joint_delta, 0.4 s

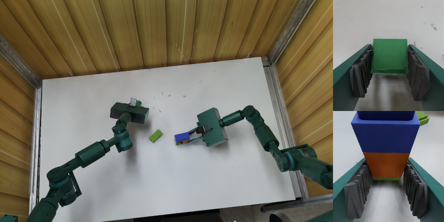R joints -67 85 97 -34 62 75 -120, 408 -91 25, -13 82 -56, 99 15 -1, 32. L joints 44 88 -19 -42 -10 41 -62, 592 138 39, 61 -19 -77, -31 -95 -1, 32. Camera 47 33 1385, 35 -2 -94, -11 -99 -2

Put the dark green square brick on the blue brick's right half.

R500500500500500500500468 L486434495326423559624468
